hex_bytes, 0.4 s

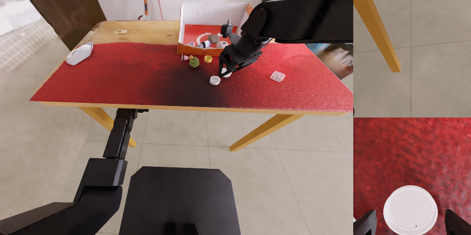R 188 271 354, -11 97 20, 88 0 47, 58. L -220 496 407, -3 50 87, 99 15 -5, 99. Base. Camera 286, 0 86 50, 100 0 0

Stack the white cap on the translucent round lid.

7997ED7C481878C7EE66E800800800800800800024800800800
